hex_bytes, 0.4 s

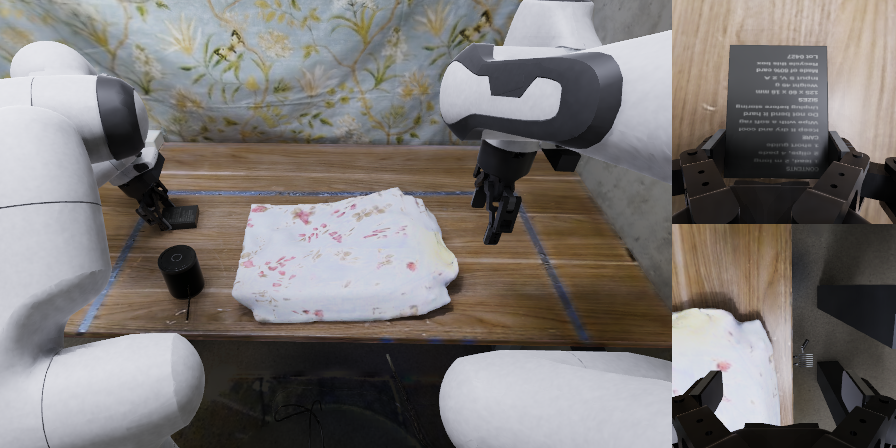R 245 463 502, -1 100 -3, -4 -4 -100, 85. L -439 747 822, 37 93 4, 12 -1 -99, 66. Camera 766, 0 68 73, 100 -1 0

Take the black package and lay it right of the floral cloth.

8008008008008008000048D7827660800800800AFD
